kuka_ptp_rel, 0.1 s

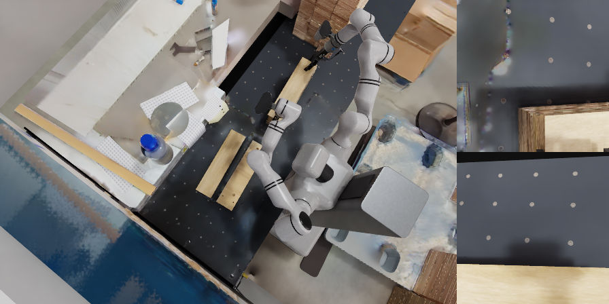R joints -129 -26 -24 -46 10 -75 110, 298 -527 158, 30 24 -92, 15 -97 -20, 62. L joints -111 -113 106 56 110 89 -265, 281 -206 156, 9 -33 -94, 5 -94 33, 62. Camera 210 329 1306, 14 -20 -97, -82 -57 0

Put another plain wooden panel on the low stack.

R: PTP_REL {A1 -1.21, A2 -1.12, A3 0.23, A4 1.08, A5 0.52, A6 0.05, A7 -0.49}
L: PTP_REL {A1 0.14, A2 -0.83, A3 0.43, A4 -0.40, A5 0.44, A6 -0.88, A7 0.03}
